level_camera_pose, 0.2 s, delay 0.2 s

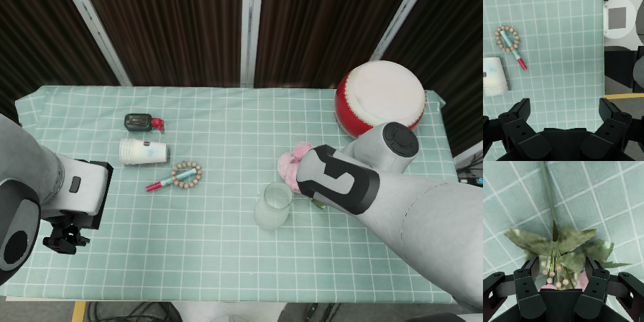R 231 847 260, -15 99 7, -44 0 -90, 58. L -261 602 122, 1 100 -3, -9 -3 -100, 85. Camera 896, 1 94 35, 100 -1 0
R558712315485599507456500410058 L435650281501600497491497400085

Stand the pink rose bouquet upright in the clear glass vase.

R558714315485599507457500410058
